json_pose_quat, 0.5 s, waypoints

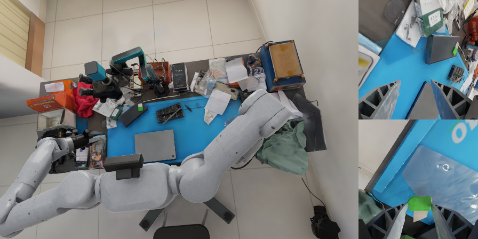R 132 -441 27, 21 -27 -94, 79 61 0, 28. L 265 319 101, 30 -61 -74, 47 -58 67, 39. Camera 15 -232 1143, 26 10 -96, -11 -98 -14
{"right": {"position": [0.132, -0.441, 0.027], "rotation": [0.155, 0.434, 0.884, -0.077], "gripper": 0.028}, "left": {"position": [0.265, 0.319, 0.101], "rotation": [0.359, 0.887, 0.286, 0.051], "gripper": 0.039}}

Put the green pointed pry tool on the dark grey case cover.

{"right": {"position": [0.138, -0.430, 0.068], "rotation": [0.156, 0.433, 0.884, -0.077], "gripper": 0.020}}
